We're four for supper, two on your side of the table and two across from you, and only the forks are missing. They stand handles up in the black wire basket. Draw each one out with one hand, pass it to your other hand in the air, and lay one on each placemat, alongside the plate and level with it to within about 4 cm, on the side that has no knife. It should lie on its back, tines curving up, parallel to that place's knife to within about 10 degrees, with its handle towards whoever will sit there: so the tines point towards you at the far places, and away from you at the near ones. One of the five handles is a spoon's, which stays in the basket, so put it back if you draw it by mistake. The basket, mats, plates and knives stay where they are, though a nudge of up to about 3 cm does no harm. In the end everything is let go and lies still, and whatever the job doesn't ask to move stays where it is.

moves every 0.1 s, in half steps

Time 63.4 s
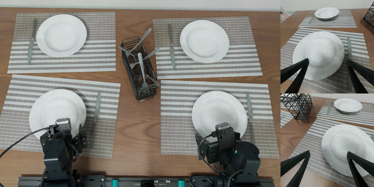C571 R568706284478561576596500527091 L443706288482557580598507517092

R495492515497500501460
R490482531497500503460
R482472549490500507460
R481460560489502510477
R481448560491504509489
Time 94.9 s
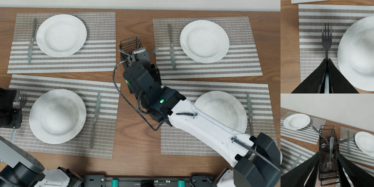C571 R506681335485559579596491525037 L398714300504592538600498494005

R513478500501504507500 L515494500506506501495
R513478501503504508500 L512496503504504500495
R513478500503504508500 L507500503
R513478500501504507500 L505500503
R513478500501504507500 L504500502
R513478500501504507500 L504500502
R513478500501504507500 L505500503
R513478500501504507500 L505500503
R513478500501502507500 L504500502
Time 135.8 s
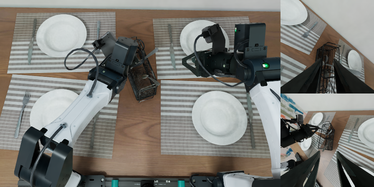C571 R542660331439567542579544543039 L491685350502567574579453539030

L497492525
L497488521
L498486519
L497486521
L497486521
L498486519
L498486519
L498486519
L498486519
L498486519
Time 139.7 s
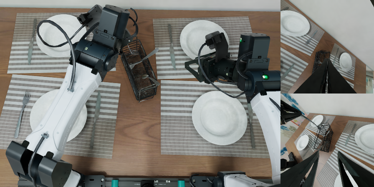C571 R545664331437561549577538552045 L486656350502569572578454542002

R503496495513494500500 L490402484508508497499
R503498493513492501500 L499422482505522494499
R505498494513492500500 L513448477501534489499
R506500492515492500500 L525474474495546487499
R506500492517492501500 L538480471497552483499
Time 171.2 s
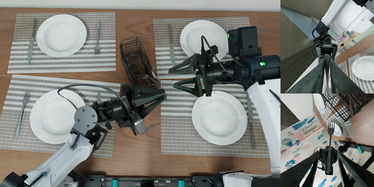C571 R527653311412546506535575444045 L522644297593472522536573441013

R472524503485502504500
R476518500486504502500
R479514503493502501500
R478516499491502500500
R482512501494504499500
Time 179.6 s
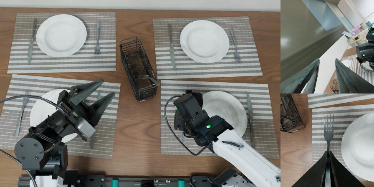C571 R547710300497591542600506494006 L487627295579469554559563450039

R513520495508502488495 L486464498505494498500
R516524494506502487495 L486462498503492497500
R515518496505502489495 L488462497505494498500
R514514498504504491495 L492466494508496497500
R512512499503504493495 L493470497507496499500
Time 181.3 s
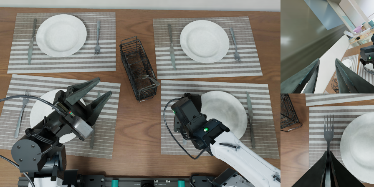C571 R548712299501590545600502495006 L486625295577469556561562451039

R507506499 L497474497507498499500
R507506499 L496474498507498499500
R507506499 L497474497507498499500
R507506499 L497474497507498499500
R505504498 L496474498505498498500
R504504500 L496474498505498498500
L496474498505498498500
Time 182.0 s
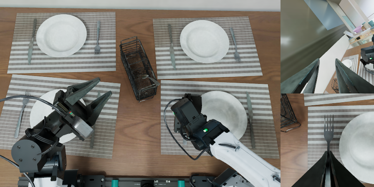C571 R549713299502589545600500494006 L486625295577469556561562451039

L496474498507498499500
L496474498507498499500
L496478498
L496482500
L496482500
R496510509 L496482500
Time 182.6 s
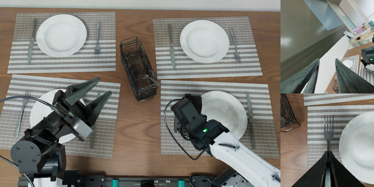C571 R549713299502589545600501494006 L486624294577468555561563451039

R491522515 L496482500
R489534519500500500495 L497482501
R492536518 L497486501
R497526512 L497490501
R499524506 L499490502
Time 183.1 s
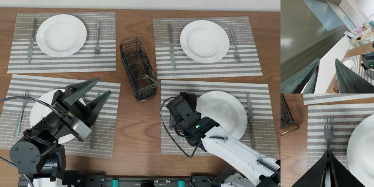C571 R546719303502589546600501494006 L486623294577467555561563452039

R499522506 L498492504
R500524504 L498490504
R501522503 L497490503
R502514501 L497490501
R502514501 L499492502
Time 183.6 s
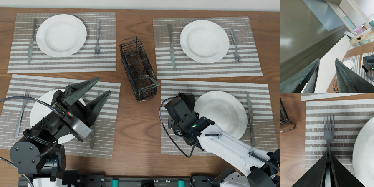C571 R545723304502589546600501494006 L486623294577467555561563452039

R502514501 L499492502
R502518501 L499492502
R503514499 L499492502
R503508499 L499492502
L499492502
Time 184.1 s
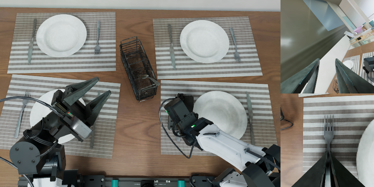C571 R545725304502589546600501494006 L486623294577467555561563452039

L499492502
L498494504
L498496504
hold
hold
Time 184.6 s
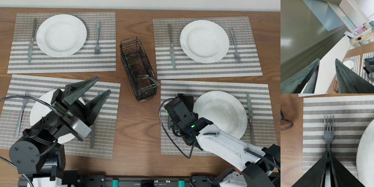C571 R545725304502589546600501494006 L486622294577467555561563453039

hold
hold
R500500500501500503514
R498500499501500503513
R499500497499500502509
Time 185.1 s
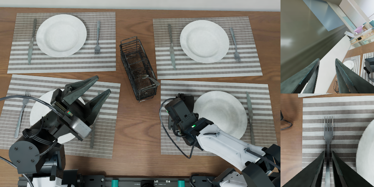C571 R546726304502589546600501494017 L485622294577467555561563453039

hold
hold
hold
hold
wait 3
R498480499500500500510
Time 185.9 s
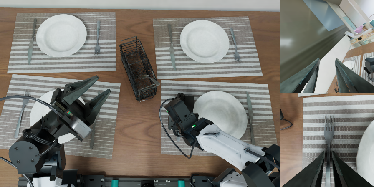C571 R546726304502589545600501494020 L485622295576467555562563453039

R500464500500498500510
R494422508505500503505
R484386521510500507500
R486360516514500509500
R494354499514500509500
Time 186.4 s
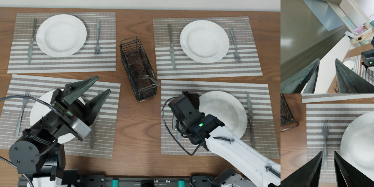C571 R549711300505591541600497494027 L485622295576467555562563453039

R506372477512500508500
R512386464514500509500
R513408462512500508500
R508422468512500508500
R501438483511502505500
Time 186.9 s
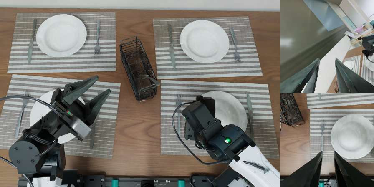C571 R554694289503591542600499495027 L485622295576467555562563453039

R500452491509502504500
R497464503509504504500
R496470509510504502500
R493474510510502502500
R493474510510502502500
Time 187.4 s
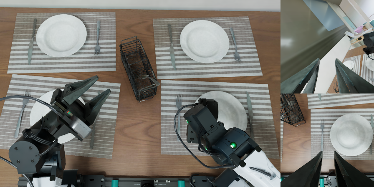C571 R554692288502590543600500494027 L485622295576467555562563453039

R495474511510502502500
R495474511508502502500
R495476511508502502500
R495476511508502502500
R494476513508502502500
R494476513508502502500
R494476513508502502500
R494476513508502502500
R494476513508502502500
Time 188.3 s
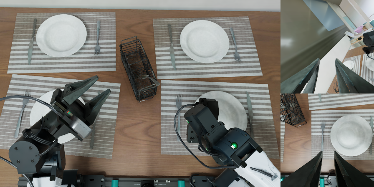C571 R554691288502590544600501494027 L485622295576467555562563453039

R496482509508502502500
R498492504
hold
hold
hold
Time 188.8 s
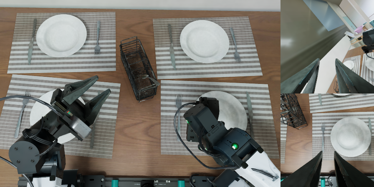C571 R554689289502589546600501493027 L485622295576467555562563453039

hold
hold
hold
hold
hold
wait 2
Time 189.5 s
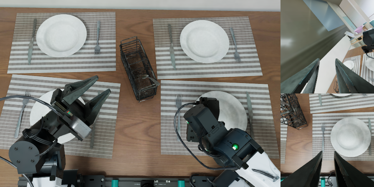C571 R554689289502589546600501493027 L485622295576467555562563453039

hold
hold
hold
hold
hold
